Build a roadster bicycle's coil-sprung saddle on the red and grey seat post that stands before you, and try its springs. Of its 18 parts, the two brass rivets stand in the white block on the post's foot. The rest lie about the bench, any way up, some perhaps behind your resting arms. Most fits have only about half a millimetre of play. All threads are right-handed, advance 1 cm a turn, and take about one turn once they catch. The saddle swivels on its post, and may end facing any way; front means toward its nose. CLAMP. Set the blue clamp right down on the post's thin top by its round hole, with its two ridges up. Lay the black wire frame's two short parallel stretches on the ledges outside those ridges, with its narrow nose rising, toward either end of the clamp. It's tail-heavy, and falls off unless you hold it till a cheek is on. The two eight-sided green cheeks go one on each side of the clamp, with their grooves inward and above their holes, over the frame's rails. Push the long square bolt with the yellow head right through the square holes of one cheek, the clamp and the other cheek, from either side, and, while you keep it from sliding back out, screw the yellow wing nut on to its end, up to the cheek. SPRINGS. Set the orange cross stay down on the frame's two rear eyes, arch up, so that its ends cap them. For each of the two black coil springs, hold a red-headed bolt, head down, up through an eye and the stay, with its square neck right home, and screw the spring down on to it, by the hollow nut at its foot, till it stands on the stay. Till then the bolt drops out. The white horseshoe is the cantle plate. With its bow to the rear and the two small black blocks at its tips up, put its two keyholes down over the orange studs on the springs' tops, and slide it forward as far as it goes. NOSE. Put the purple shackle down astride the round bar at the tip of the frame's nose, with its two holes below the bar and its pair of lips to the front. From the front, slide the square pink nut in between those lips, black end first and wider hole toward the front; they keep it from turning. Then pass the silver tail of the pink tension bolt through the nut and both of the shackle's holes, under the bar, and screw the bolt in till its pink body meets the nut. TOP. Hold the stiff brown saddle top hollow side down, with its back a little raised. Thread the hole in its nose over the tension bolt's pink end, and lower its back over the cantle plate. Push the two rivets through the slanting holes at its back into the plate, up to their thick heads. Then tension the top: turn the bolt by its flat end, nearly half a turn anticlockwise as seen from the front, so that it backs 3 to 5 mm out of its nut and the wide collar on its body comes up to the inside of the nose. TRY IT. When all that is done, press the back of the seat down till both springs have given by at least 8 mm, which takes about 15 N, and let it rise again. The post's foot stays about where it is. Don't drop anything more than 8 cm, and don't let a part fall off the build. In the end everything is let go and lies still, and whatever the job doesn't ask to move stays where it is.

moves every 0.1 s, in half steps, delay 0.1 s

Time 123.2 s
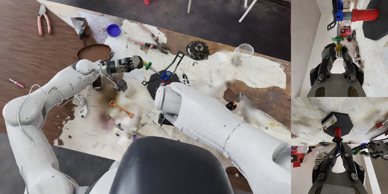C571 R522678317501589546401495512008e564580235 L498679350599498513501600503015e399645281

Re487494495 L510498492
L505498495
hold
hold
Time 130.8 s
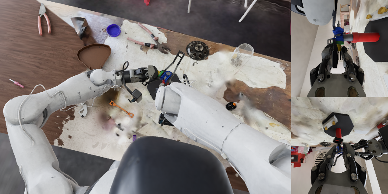C571 R522678316502589545401495513022e563580235 L514679338599498512501600503015e400644282

R497496505
R497498503
R498498502
R499480494
R499462486
R499450484
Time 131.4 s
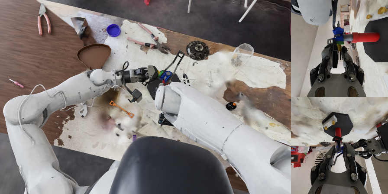C571 R522676315501589545401495513023e563579233 L514679338599498512501600503015e400644282

R501450484
R502470489
R502490498
hold
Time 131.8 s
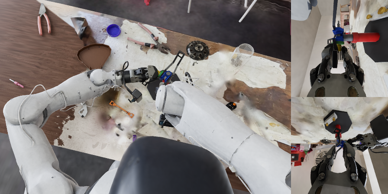C571 R522668313501589546401495513023e564576228 L514679338599498512501600503015e400644282

hold
hold
R525508484496502501532
R551516471494506501532
R564520464492510502520
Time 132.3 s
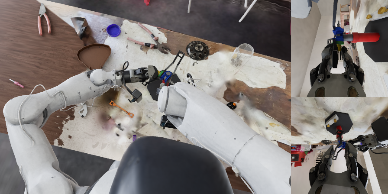C571 R525670311501590544401495514043e566576227 L514679338599498512501600503015e400644282

R562520464492510502500
R562520464493510504500
R562518466493510504500
R562518466492510502500
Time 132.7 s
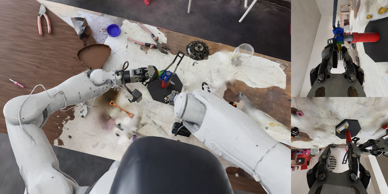C571 R537674304503592539402494521055e573575223 L514679338599498512501600503015e400644282

R562520464492510502500
R561520462492508502500
R561520462493508504500
R562520464493510504500
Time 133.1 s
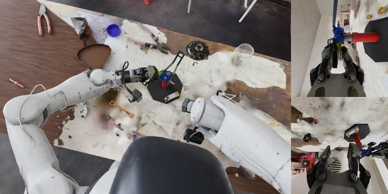C571 R550678297504594534404494527055e581575218 L514679338599498512501600503015e400644282

R562520464492510502500
R559520463492510502500
R559520463493510504500
R560520465493510504500
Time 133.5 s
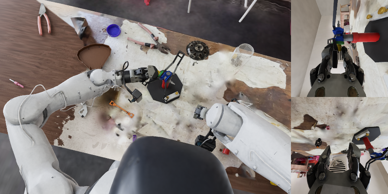C571 R562682290505596528406495534055e587576213 L514679338599498512501600503015e400644282

R562518464493510504500
R561520462492510502500
R559520463492510502500
R559520463493510504500e533514472
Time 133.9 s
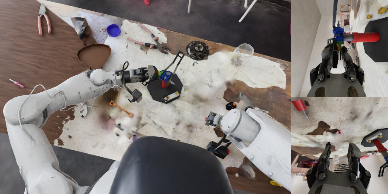C571 R575686283505597523408495540055e593578208 L514679338599498512501600503015e400644282

R562520464493510504500e533516472
R560520465493510504500
R558518465493510504500
R560518465493510504500
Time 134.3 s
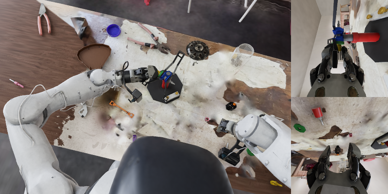C571 R587690275504598517411496546055e598580203 L514679338599498512501600503015e400644282

R562518466492510502500
R562520464492512502500
R562520464493512504500
R562518466493510504500
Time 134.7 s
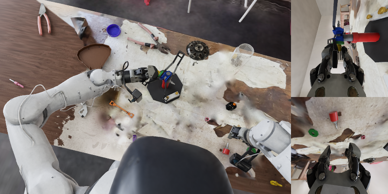C571 R599694268503599511415497552055e601582199 L514679338599498512501600503015e400644282

R562518466494510501500
R562518466494510501500
R556518467493510504500
R537512480496508501500
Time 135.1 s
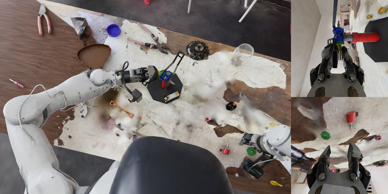C571 R611698261502600506418498557055e603584198 L514679338599498512501600503015e400644282

R529510483496506501500
R529510483
R531510483496504501500
R523508485496506501500
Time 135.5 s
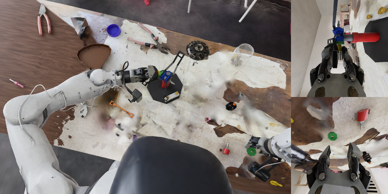C571 R618700257502600503420499560055e604585197 L514679338599498512501600503015e400644282

R520506490
R514506491
R512506491498502500500
R513504493
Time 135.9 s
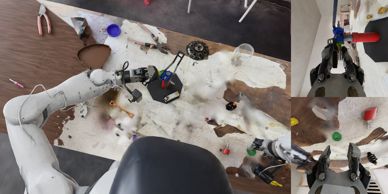C571 R621701255502600502421500562055e605585197 L514679338599498512501600503015e400644282

R515504493498502500500
R512504491
R507504494
hold
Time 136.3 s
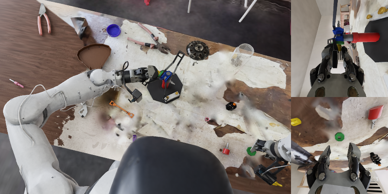C571 R624702254502600501422501563055e605586198 L514679338599498512501600503015e400644282

hold
hold
R500522502
R500538502500500502500
R498538500
